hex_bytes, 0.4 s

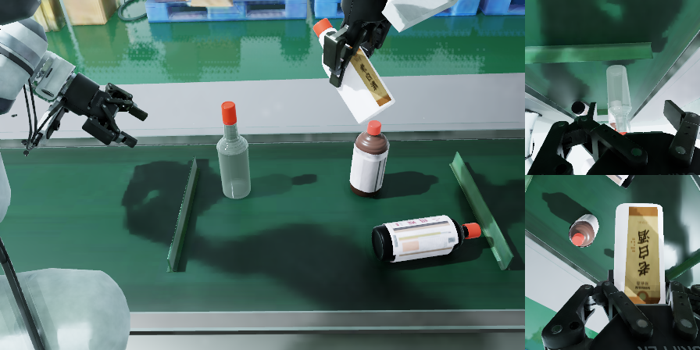R 131 360 669, -11 98 14, -75 1 -66, 56. L -277 527 760, 75 67 -1, 4 -3 100, 88. Camera 702, -2 66 76, 100 4 0

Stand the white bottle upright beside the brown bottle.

98354791F6AB5484DAD15800800800800800800001
